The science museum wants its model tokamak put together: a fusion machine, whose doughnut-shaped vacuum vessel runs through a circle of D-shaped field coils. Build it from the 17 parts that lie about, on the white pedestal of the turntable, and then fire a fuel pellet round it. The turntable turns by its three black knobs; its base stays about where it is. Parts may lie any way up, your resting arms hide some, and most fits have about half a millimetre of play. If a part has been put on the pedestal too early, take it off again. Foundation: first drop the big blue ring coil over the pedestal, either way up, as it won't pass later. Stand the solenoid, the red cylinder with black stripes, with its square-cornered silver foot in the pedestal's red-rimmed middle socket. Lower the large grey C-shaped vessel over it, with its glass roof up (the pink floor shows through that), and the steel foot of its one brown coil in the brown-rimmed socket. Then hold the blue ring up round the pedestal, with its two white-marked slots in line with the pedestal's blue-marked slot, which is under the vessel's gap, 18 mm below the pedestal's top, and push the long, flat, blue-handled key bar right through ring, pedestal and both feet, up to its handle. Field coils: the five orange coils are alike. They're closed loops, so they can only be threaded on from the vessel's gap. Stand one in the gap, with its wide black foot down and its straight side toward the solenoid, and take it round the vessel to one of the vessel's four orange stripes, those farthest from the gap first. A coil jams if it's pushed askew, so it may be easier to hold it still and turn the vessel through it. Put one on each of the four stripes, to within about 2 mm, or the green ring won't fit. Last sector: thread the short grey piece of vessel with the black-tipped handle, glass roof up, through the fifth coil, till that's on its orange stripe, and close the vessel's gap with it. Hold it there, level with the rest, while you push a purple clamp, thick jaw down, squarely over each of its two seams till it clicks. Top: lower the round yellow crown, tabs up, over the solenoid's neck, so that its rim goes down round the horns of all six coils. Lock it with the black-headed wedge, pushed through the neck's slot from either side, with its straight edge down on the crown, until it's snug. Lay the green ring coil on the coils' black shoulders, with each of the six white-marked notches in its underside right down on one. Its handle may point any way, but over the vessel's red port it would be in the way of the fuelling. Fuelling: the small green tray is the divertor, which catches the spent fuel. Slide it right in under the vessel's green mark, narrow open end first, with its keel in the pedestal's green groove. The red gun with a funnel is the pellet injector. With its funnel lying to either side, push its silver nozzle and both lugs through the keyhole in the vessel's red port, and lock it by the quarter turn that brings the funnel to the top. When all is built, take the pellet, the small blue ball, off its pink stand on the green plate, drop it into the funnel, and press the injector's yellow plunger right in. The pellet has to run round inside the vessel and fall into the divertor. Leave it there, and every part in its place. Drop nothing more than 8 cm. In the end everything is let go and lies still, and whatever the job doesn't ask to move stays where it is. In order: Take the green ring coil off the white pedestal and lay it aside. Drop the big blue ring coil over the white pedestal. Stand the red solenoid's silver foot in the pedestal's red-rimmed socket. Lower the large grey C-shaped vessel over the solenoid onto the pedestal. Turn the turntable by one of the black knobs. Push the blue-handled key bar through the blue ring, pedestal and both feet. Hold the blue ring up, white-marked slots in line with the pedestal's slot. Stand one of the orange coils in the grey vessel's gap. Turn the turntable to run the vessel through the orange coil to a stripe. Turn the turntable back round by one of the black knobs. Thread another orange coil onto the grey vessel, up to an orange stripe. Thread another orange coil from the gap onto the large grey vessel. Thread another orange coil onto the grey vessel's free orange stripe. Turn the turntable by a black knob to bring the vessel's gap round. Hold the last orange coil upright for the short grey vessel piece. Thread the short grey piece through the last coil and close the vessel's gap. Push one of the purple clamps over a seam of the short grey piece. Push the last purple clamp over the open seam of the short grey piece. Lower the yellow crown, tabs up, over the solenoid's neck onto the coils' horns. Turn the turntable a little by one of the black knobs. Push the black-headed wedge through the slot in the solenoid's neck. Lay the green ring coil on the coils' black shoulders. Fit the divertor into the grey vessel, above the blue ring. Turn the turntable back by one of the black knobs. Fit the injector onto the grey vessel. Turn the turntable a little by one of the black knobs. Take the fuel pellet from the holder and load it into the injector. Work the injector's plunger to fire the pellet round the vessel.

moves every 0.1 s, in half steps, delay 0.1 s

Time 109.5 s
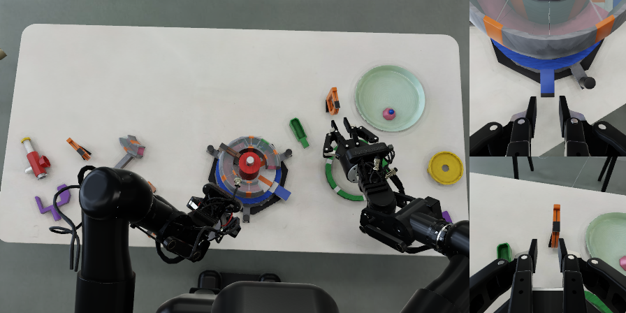C578 R562812340483551584402500480028e604732257 L491817286520594529583499444027e450702279

R501512518502504502500
R501510514
R498510510
R501508512500502502500
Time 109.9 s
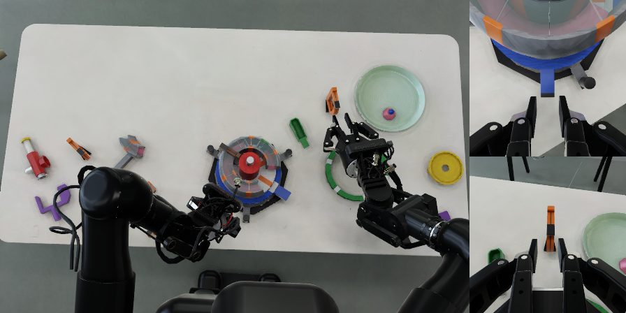C578 R564814344485550585402500482028e602735258 L491817286520594529583499444027e450702279

R503508512500504502500
R500508510
R498506504
R496504500
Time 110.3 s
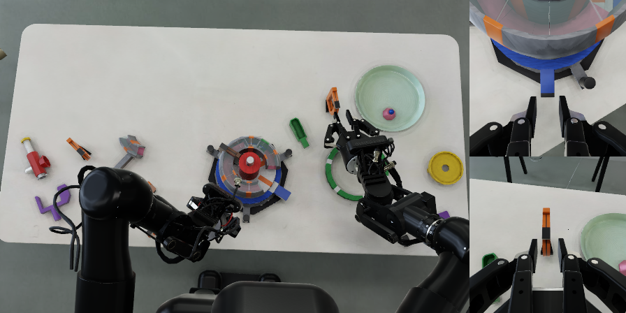C578 R565815346486550586401499484028e601736259 L491817286520594529583499444027e450702279

R496504498
R496502498
R496502500
R496502500
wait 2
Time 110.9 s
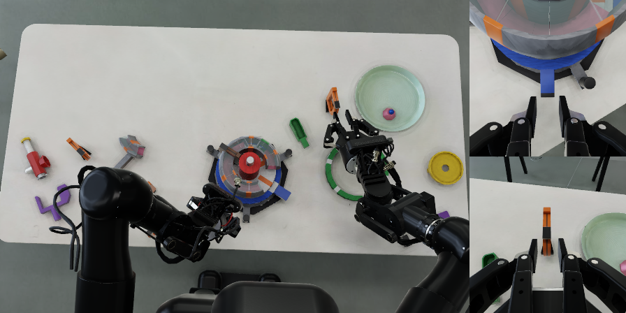C578 R564815346486550585401499484028e601737259 L491817286520594529583499444027e450702279

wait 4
R499508512
R497516526
R495518528
R495516526500502498500
